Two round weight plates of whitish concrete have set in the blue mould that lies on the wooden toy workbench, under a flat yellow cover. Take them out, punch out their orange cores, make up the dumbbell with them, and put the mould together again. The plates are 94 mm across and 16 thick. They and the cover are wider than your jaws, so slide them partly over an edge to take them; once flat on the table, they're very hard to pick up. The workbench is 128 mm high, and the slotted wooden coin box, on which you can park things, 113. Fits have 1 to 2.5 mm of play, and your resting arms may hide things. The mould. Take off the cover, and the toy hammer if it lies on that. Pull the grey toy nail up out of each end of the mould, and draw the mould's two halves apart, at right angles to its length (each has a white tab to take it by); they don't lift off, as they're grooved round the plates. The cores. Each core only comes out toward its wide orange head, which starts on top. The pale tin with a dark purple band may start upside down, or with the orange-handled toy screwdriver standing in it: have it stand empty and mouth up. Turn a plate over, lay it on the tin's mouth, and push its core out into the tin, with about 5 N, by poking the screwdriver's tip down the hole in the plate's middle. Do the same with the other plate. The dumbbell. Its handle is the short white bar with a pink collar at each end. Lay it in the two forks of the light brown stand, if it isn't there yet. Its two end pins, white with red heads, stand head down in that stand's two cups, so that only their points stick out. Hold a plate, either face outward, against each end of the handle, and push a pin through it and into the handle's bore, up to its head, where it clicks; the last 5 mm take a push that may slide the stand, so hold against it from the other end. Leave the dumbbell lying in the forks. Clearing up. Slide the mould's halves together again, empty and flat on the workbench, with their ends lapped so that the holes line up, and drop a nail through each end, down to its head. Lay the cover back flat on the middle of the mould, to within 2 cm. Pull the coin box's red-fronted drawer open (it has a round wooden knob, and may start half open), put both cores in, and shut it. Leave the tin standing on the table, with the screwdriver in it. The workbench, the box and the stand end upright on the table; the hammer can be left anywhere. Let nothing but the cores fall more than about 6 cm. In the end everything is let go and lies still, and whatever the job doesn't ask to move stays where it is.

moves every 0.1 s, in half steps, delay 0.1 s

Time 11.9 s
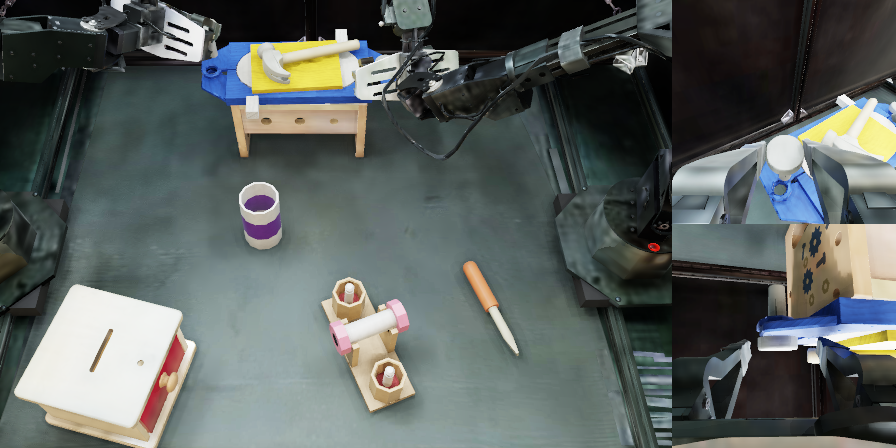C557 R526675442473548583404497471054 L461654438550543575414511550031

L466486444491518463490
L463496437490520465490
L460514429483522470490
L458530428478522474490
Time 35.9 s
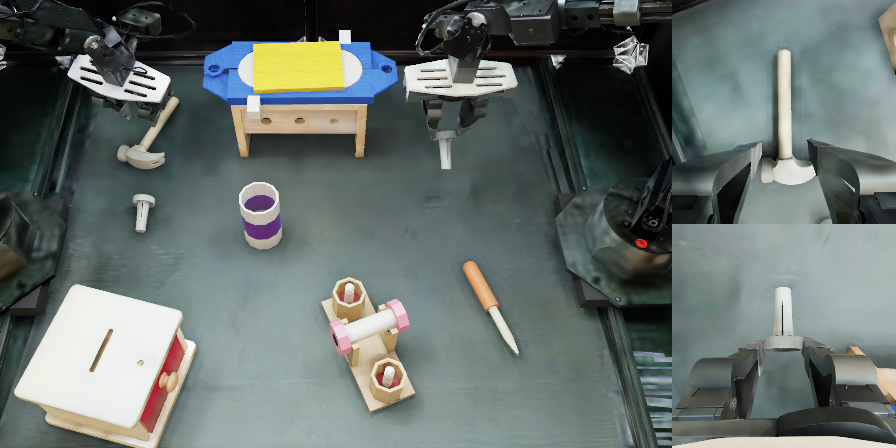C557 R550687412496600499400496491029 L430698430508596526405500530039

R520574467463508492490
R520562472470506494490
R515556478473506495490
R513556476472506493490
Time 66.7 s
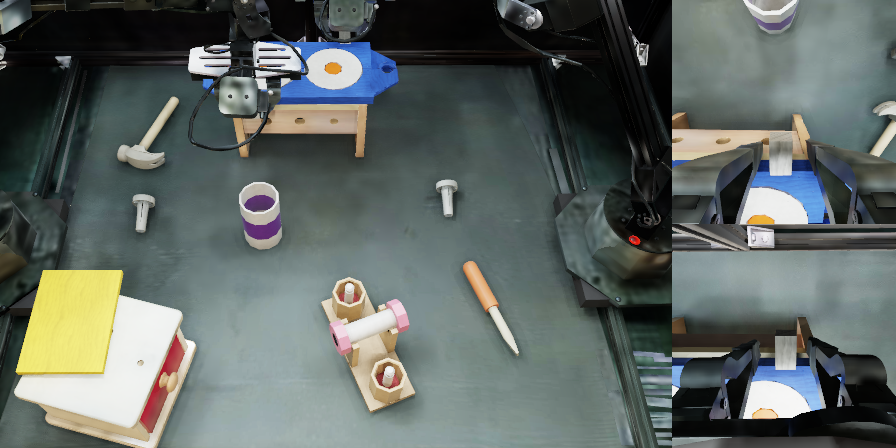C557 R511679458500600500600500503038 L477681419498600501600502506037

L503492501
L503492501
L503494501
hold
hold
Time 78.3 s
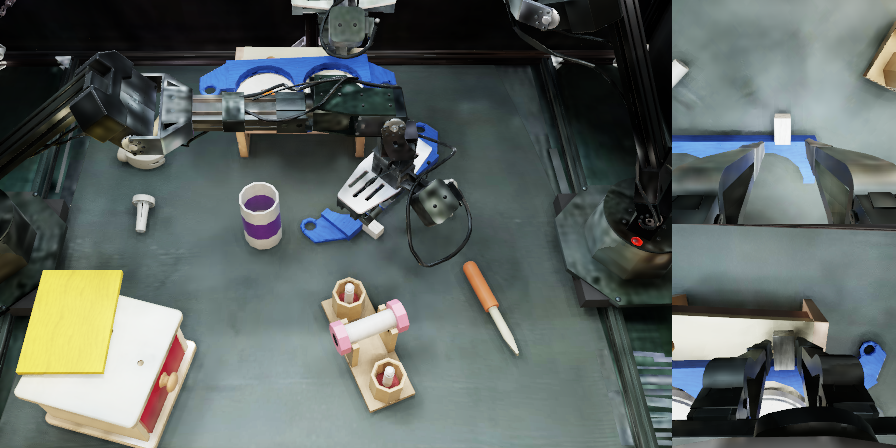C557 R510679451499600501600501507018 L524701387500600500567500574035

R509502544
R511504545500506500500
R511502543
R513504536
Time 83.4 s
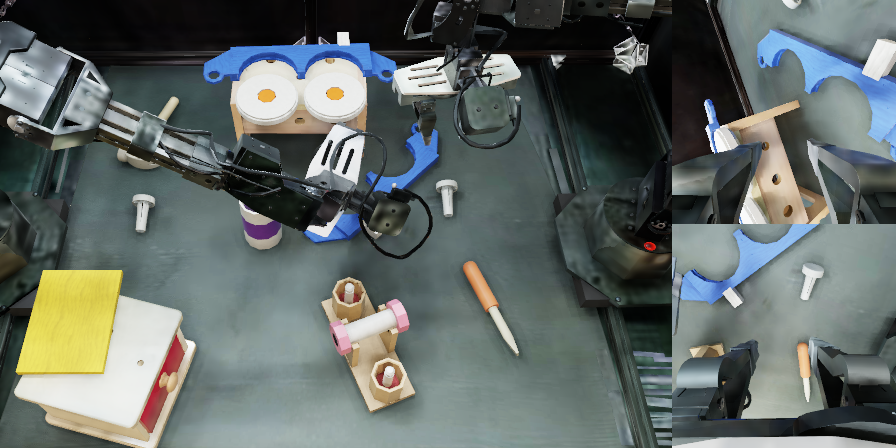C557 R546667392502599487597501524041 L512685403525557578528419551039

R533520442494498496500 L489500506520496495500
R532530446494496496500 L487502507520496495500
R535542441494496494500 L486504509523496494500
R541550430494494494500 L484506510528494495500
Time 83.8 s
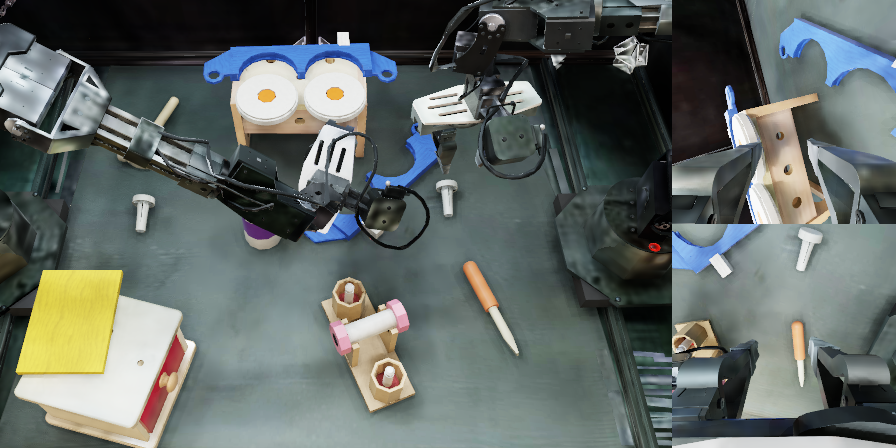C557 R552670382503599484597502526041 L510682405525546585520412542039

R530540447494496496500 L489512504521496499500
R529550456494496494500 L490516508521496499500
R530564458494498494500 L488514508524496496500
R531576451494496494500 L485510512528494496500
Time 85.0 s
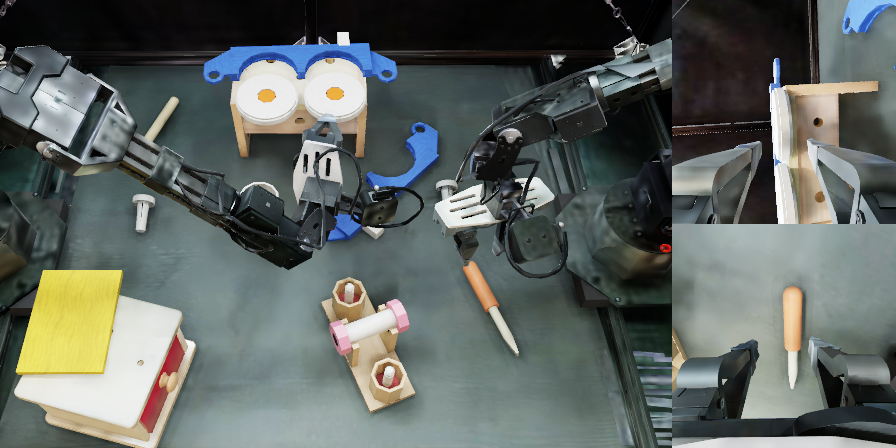C557 R560697364505597478594503534041 L506678411520510598503401510039

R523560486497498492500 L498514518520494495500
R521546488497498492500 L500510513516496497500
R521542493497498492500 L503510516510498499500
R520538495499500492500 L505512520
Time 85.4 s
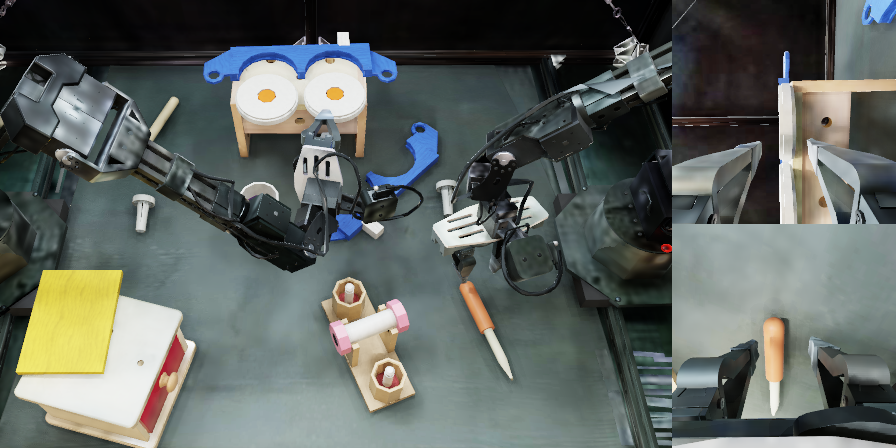C557 R560704363505597476594503535041 L506677413517502599500400502039

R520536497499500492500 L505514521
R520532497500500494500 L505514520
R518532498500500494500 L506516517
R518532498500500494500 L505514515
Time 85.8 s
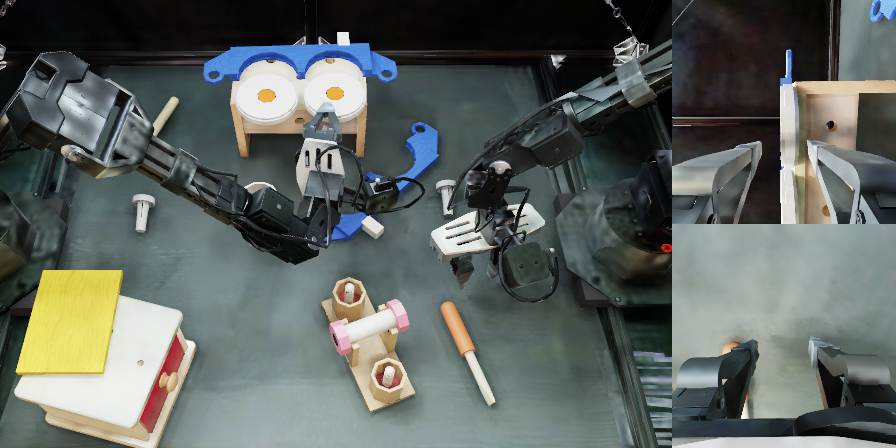C557 R560707363505597477594504535041 L506677417516502599500400502039

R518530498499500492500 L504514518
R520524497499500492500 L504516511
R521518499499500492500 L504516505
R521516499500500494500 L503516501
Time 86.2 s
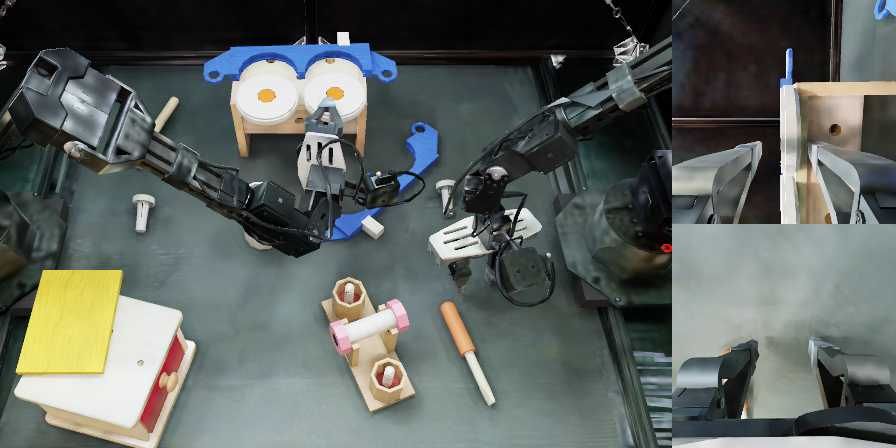C557 R560709363505597476594503535041 L506677419516502599500400502039

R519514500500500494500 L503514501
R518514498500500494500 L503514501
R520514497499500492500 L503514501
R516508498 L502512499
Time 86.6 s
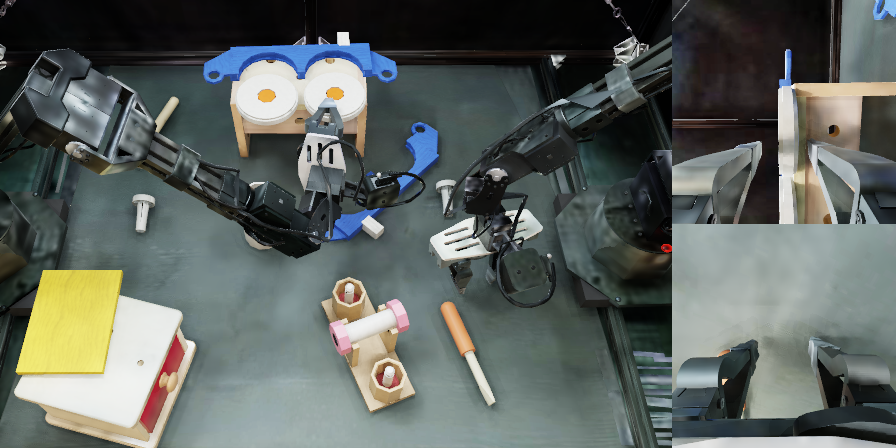C557 R561711363507597476594502535041 L507678419517501599500400501039

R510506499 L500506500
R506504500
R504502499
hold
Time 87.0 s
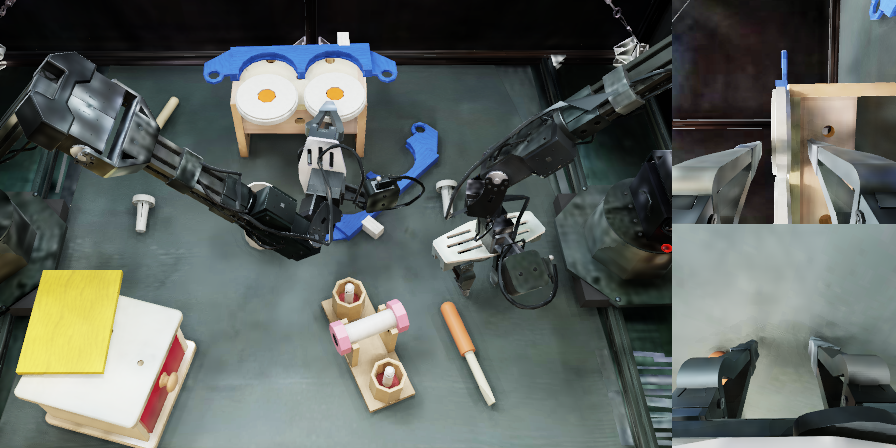C557 R563711362508597476594501535041 L507679419517501599501400501039

hold
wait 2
L500500500500500500460
L502498499500502500460
L502500499500502500475
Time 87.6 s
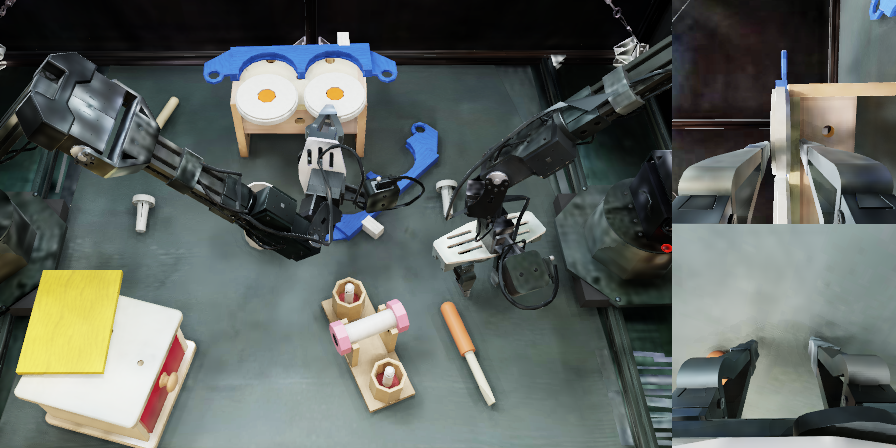C557 R563711362509597476594500535041 L507679419517500599500400500017

L500500500500500500484
L500500500500500500484
L500500500500500500484
R498494501 L496476501492500494490
R500488500 L494452502483500489490
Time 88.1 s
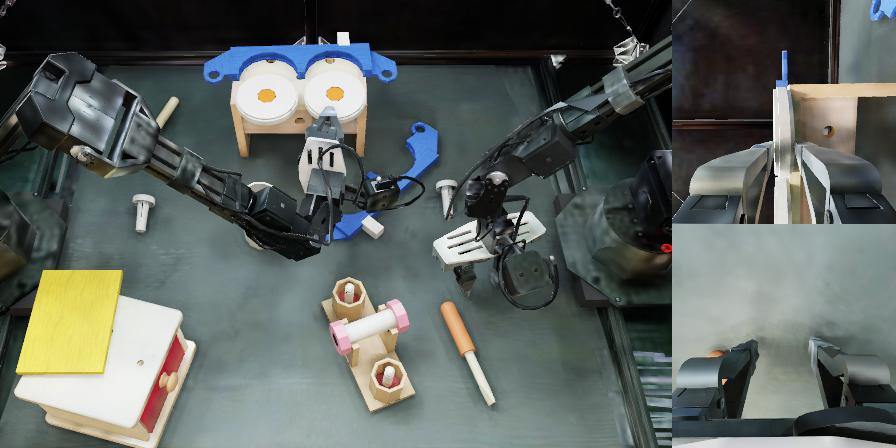C557 R563711362509597476594500535041 L507679419517501599500400501017

R498482501 L486438503473500482490
R494480502 L478430504469500477490
R492478501 L470430506465500474490
R488476502 L468434507463500473490
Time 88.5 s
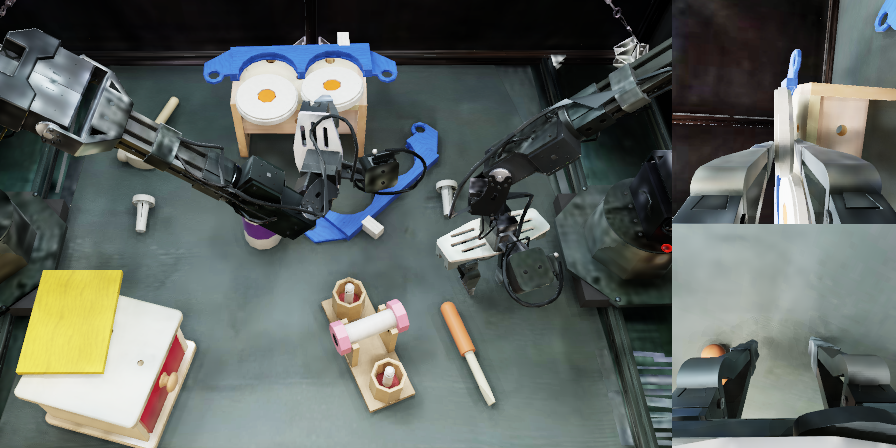C557 R564709362510597476593499535041 L505671419518518597489403520016

R488476502 L466438506462500471490
R487476500 L464442506463500473490
R487478500 L463442504463500473490
R486478496 L462444507463500473490
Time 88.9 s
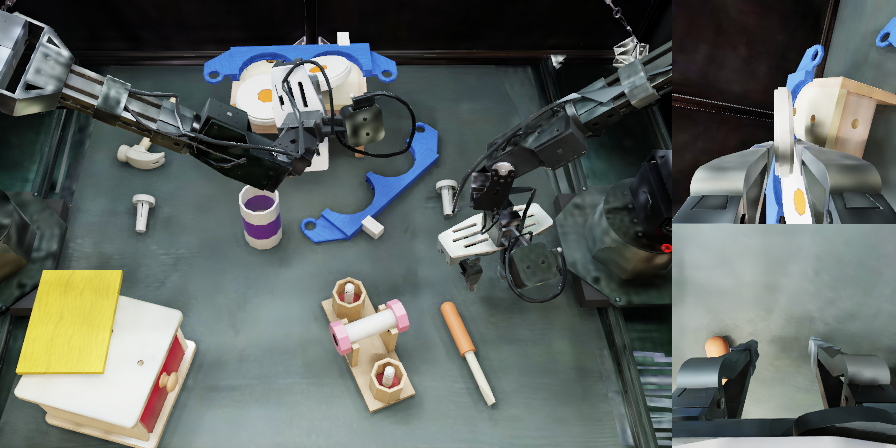C557 R564706362510597476593499535041 L499663420522537590473413542016

R485480493 L461446505463500473490
R481482490 L461448505464500475490
R481482490 L463450504464502475490
R481482490 L463450504464502475490
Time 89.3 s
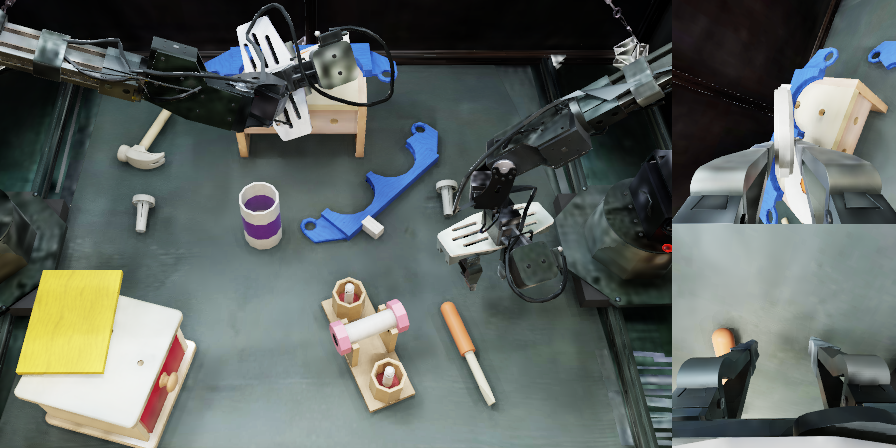C557 R563704361510597476594499535041 L493656421528553580460431560016

R481482488 L463452504463502473490
R481482488 L465454504463502473490
R481482488499502504500 L465456502465504474490
R481480488 L464454500465504474490
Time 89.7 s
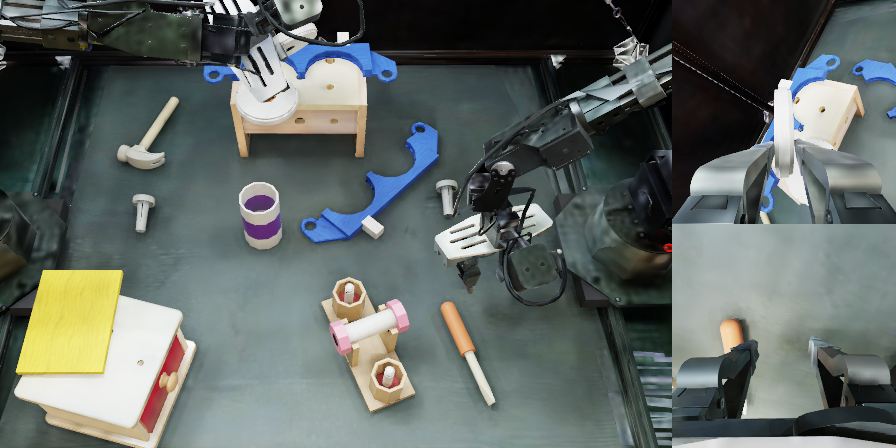C557 R562702359510597476594499535041 L487648423537565566450454573016

R478484485 L465458495463504473490
R476488481 L464460494463504473490
R478492478 L461470486463504473490
R478496478 L461476480465504472490
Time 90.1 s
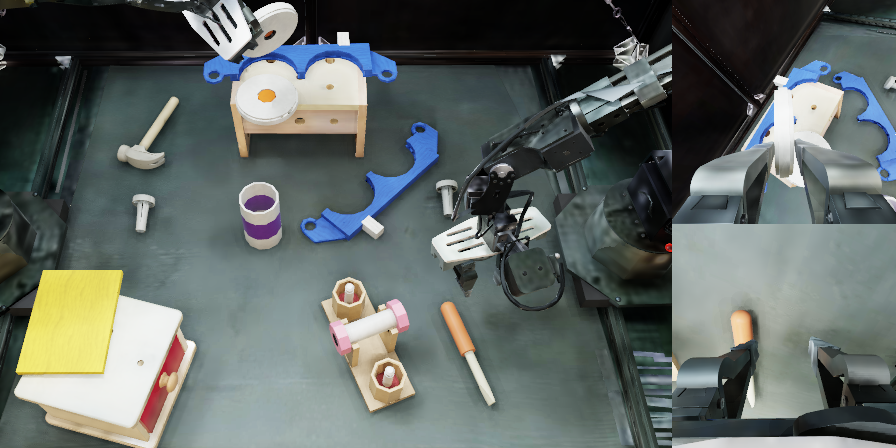C557 R560700356510597476594499535041 L479642423548572550444480581016

R476498479 L470496468465504472490
R476496479 L478510461463504473490
R475496477501504504500 L489526457463504473490
R474496475 L494534458463502473490
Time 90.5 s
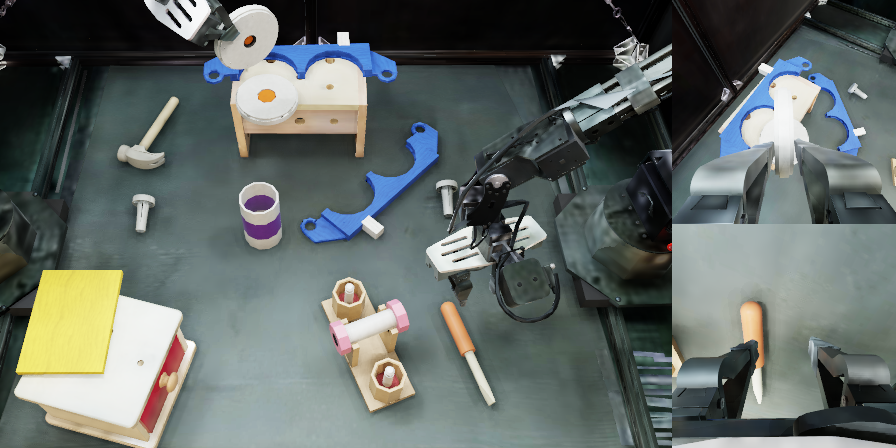C557 R558701352510597476594499534041 L473643417559573534443508582016

R475498477 L503536459464502470490
R476498481 L506538462464502470490
R478502485 L508538463462502471490
R481506488 L507540466462500471490
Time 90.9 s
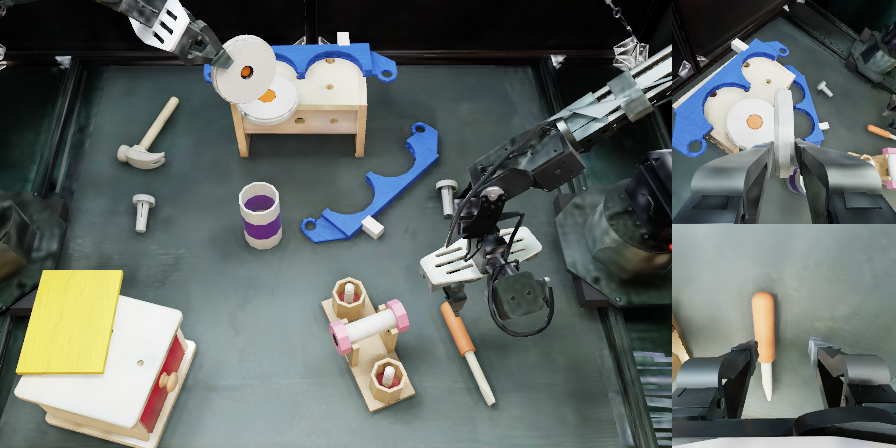C557 R556702349510597477594499534041 L472650410571569517448535578016

R481510490 L508540468460498472490
R481510490 L508540468462498471490
R481510490 L508540468460498472490
R483508489 L506542468458496472490
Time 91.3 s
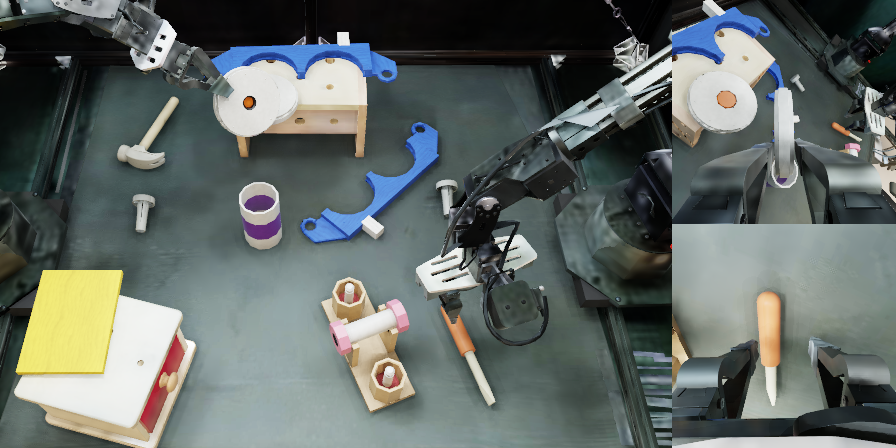C557 R555704348510597477594499534041 L473657403581558502456559568016

R483508489 L506544470457496473490
R483510489 L506548470457496475490
R483508489 L506548470457498475490
R482506491 L506548468457498475490
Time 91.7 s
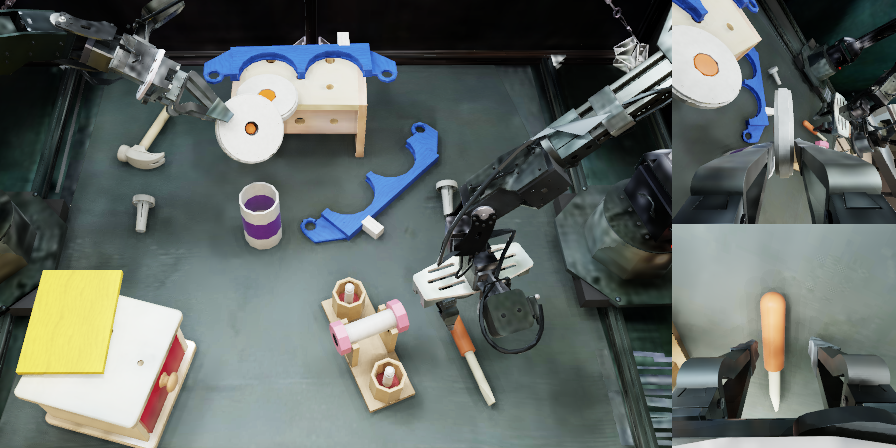C557 R555707346510597477594498534041 L473664398589544490467579552016

R485506495 L504548469457496473490
R486506496 L505548471457496473490
R488506496 L503546473457496473490
R489506498 L502546476457496473490
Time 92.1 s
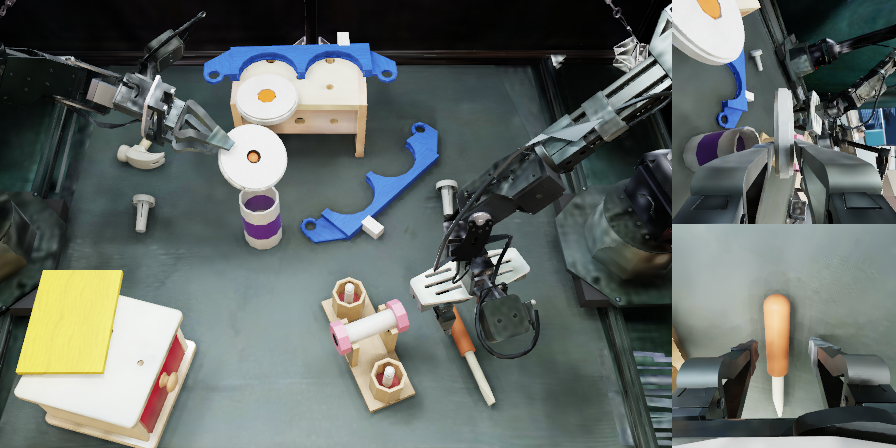C557 R554709346509597477594499533041 L474672391594527481480593530016

R490506497 L502544480462496475490
R493506498 L501540485467496478490
R493504498 L499534490473496482490
R494504500 L497528492481496488490
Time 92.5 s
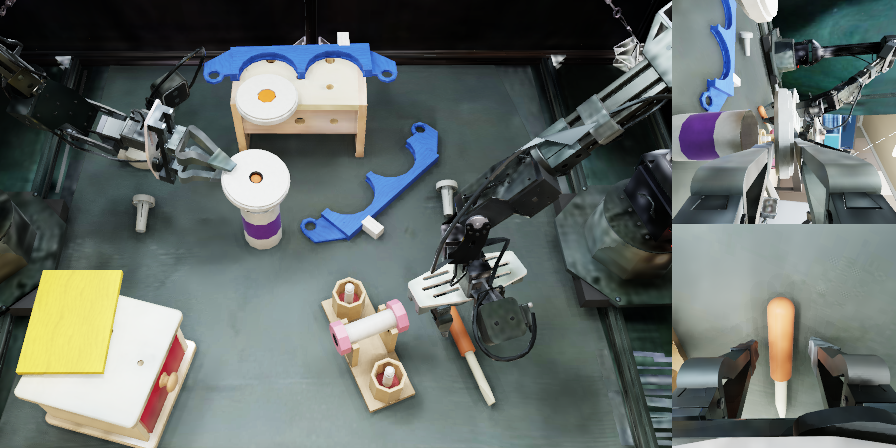C557 R553710346509597476594500533041 L474679388597509477493599509016

R496504499 L498524494488496491490
R496502499 L497522497493498492490
R498504501 L496522495494498494490
L496520495494498496490
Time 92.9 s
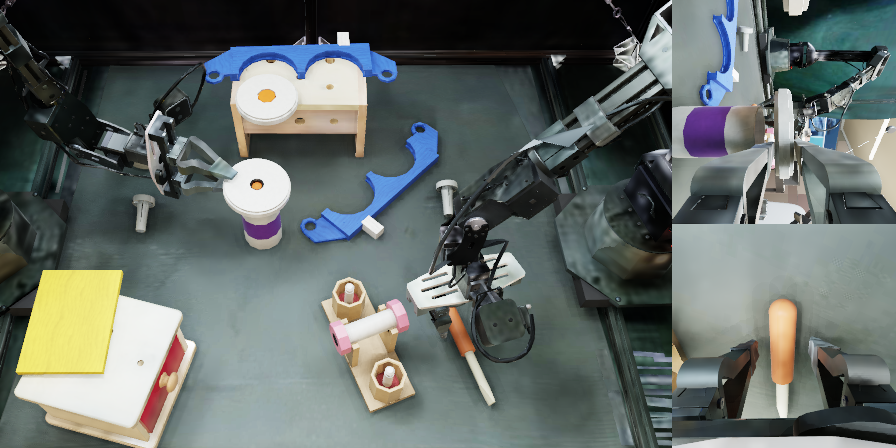C557 R553711346508597476594500533041 L474682387597504477497600502016

R498502501 L499520496496498495490
L499514498498498494490
L499508498
hold
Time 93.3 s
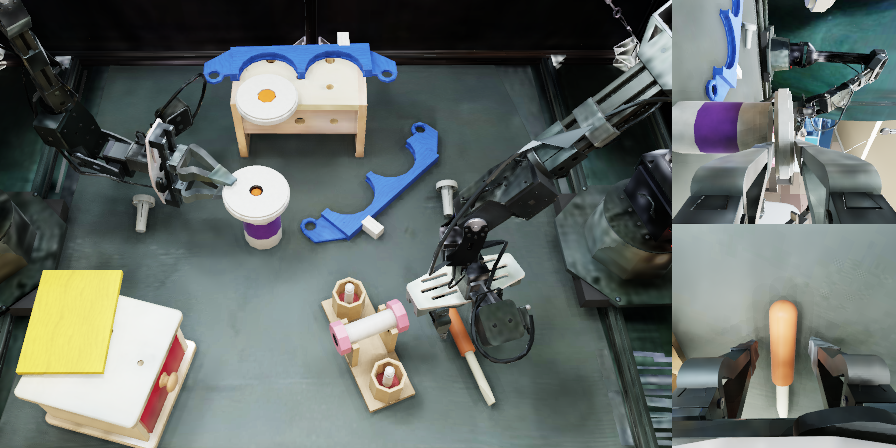C557 R553711346508597476594500533041 L474685387597501477498600499016

hold
hold
hold
hold
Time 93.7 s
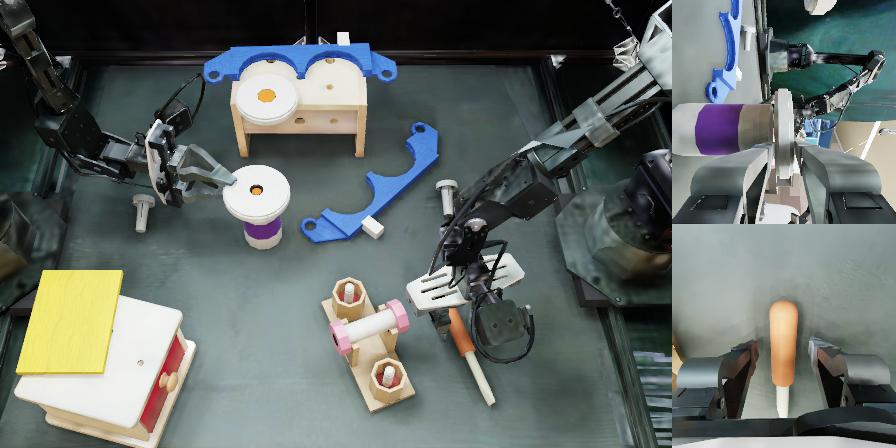C557 R553711346508597476594500533041 L474685387598501478499600500016

hold
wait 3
L498502501
L498504501
L499504504
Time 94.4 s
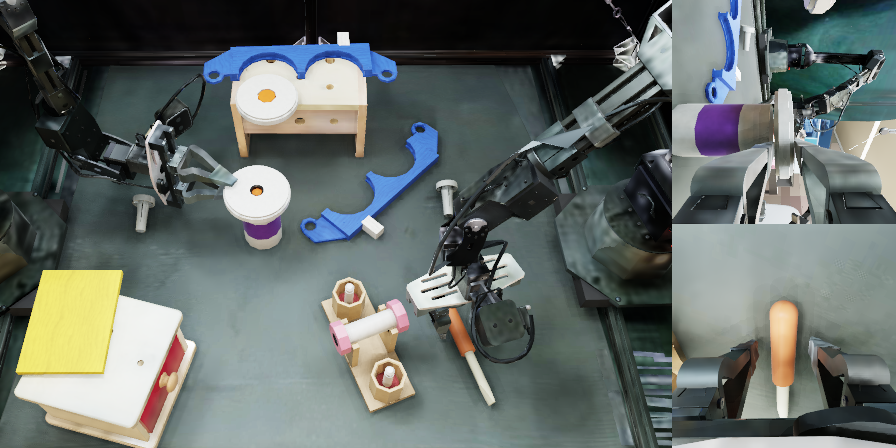C557 R553711346508597476594500533041 L474685387598500478500600500016

L500502506
L501506508
L499508509
L501510510
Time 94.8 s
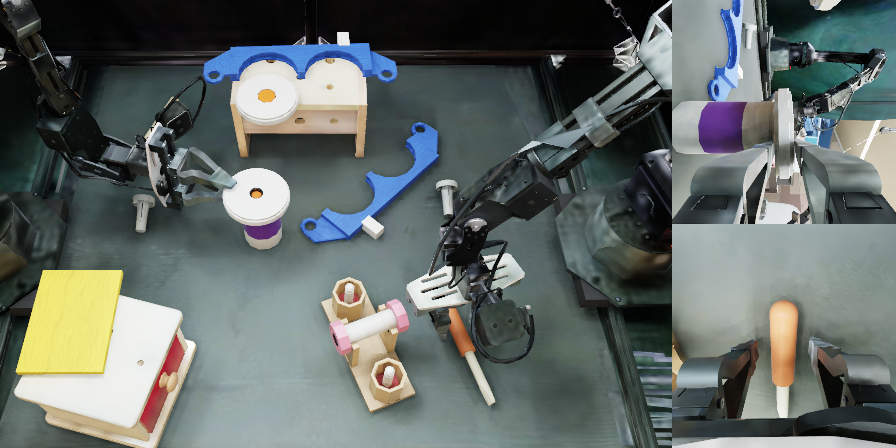C557 R553711346508597476594500533041 L474686387597500477500600500016

L501514508
L501514508
L500500500500500500490
L500500500
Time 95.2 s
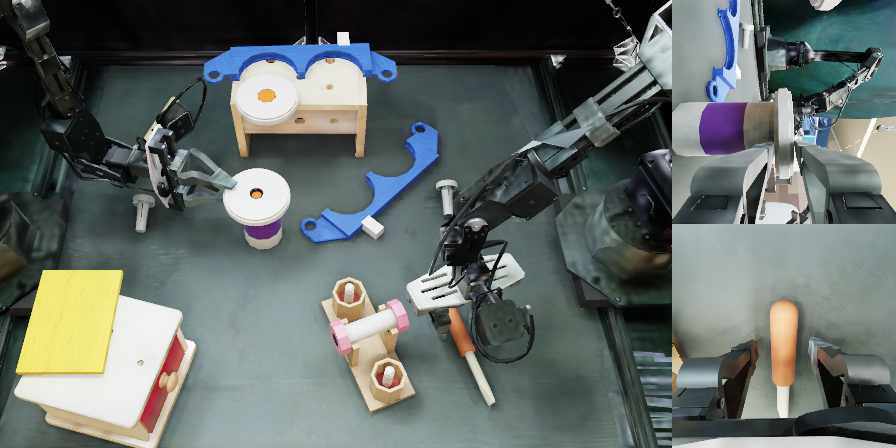C557 R553711346508597476594500533041 L474686387597498477502600500016

hold
hold
R502502499500502500466
R500500500500502500466
R499500498500500500480
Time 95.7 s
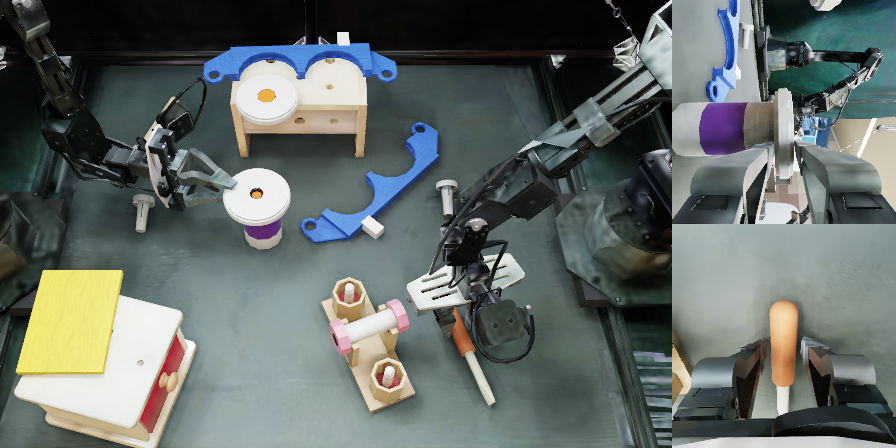C557 R553711346508597476594501533020 L474686387597498477502600500016

R499500498500500500488
R500500500500500500488
R500500500499500498488
R496468501504500501490
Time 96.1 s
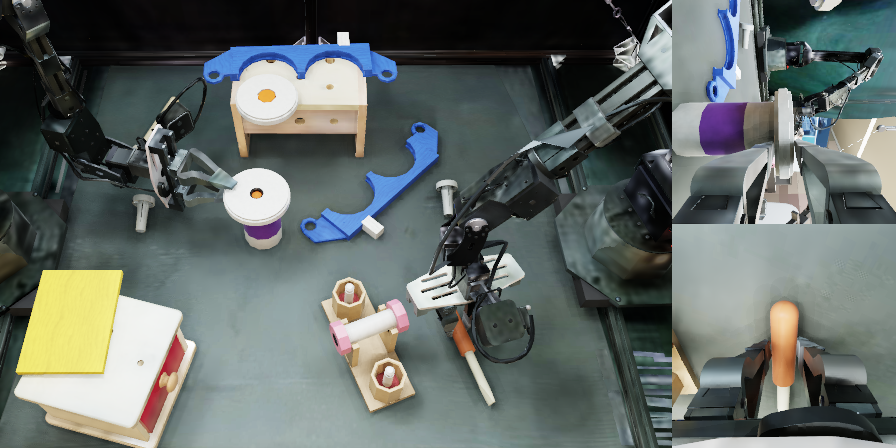C557 R553711346508597476594501533020 L474686387597498477502600500016

R492438501508500504490
R466416506519496512490
R446410510529492517490
R429414514534492520490
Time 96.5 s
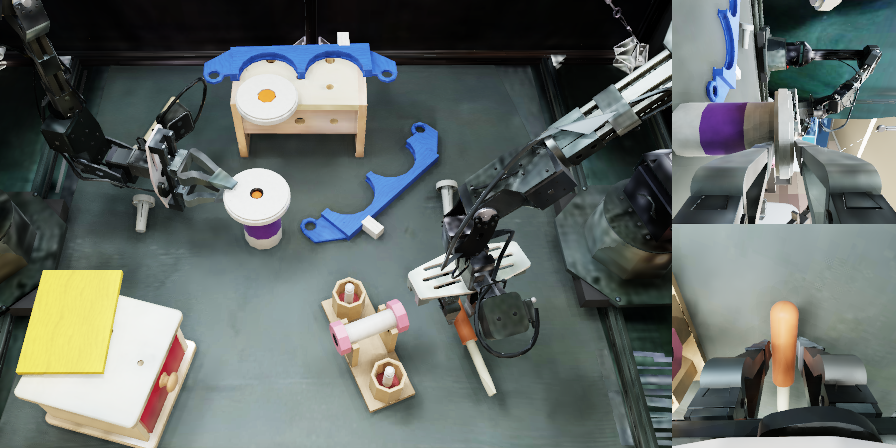C557 R550700347504599487594500533020 L474686387597498477502600500016

R419416518537490521490
R412420520540492522490
R408420522540492522490
R408422522540492522490
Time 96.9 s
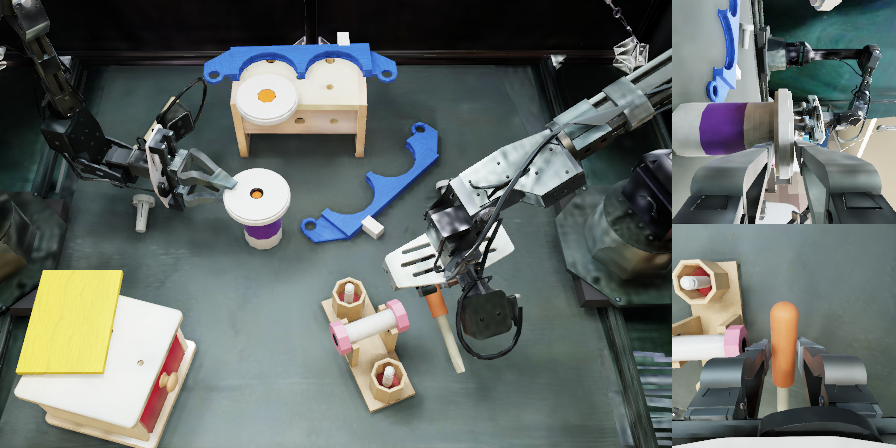C557 R537686351493599510593503537020 L474686387597498477502600500016

R408424522539492520490
R408424522539492520490
R408424522539492520490
R408422522540494522490
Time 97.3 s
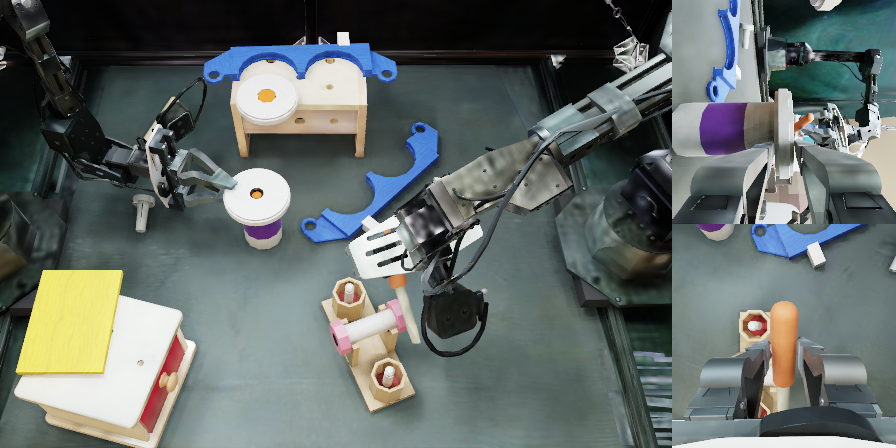C557 R522673356482593532591504541020 L474686387597498477502600500016

R408420522540494522490
R407418520540494522490
R408418522540494522490
R407418526542492523490
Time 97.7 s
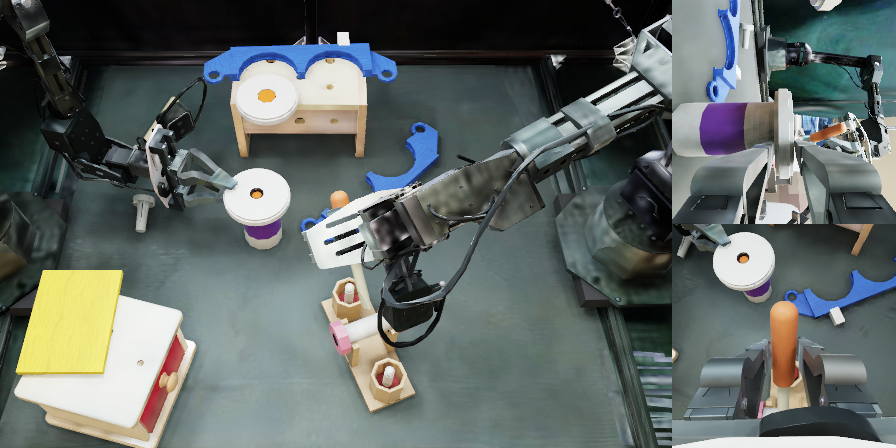C557 R508661360471580552590504544020 L474686387597498477502600500016

R407418531542492523490
R415426536537492521490
R425432541534494520490
R439444543529496517490
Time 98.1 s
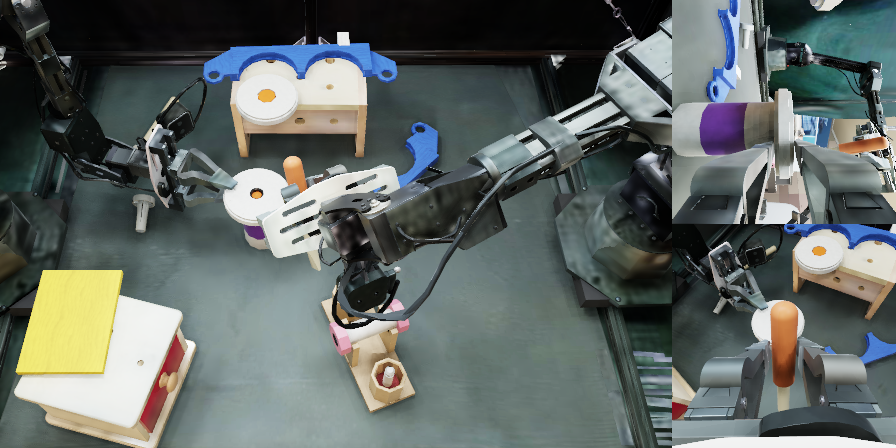C557 R495650365461563567587503549020 L474686387597498477502600500016

R446454557529496517490
R447460567529496517490
R455466565527496516490
R465482569526498514490
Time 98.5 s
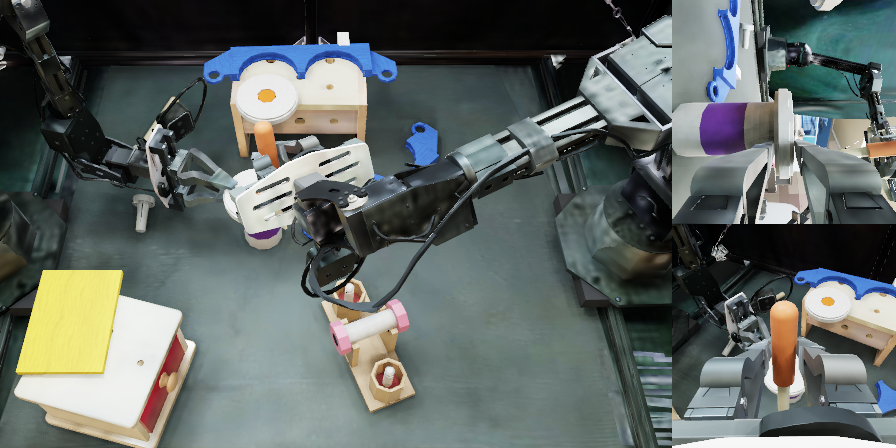C557 R487645374455549575586503550020 L474686387597498477502600500016

R473494562525496512490
R476498557523496511490
R480498547520496510490
R486496532515496507490
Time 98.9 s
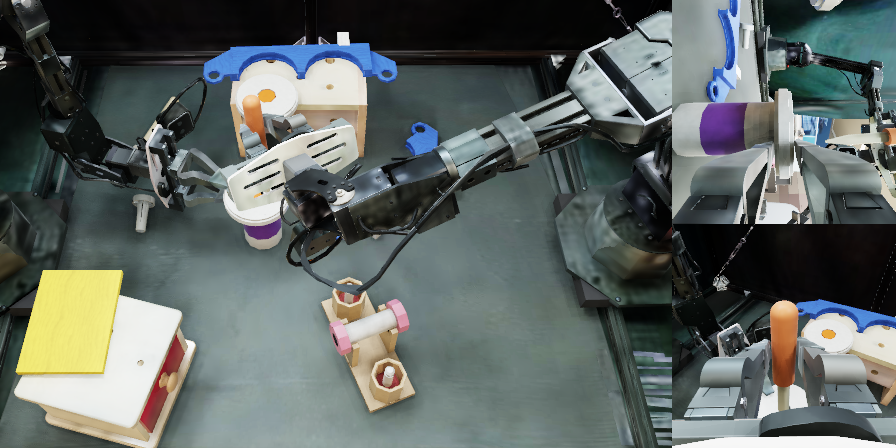C557 R483646384451536579586502552020 L474686387597498477502600500016

R490500520512496504490
R493506515510498505490
R492508513510498505490
R492508513510498503490
